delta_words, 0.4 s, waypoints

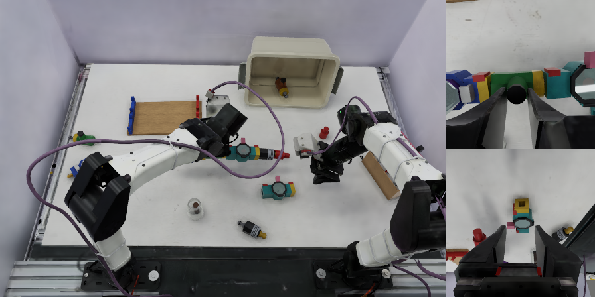R 262 838 435, -57 82 -2, 3 0 -100, 42. L -13 819 507, 1 77 64, 100 -1 0, 20. Camera 954, 1 85 52, 100 -1 0

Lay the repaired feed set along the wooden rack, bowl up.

R right 0 tipaway 0 L down 5 away 1 tipaway 0 close 20
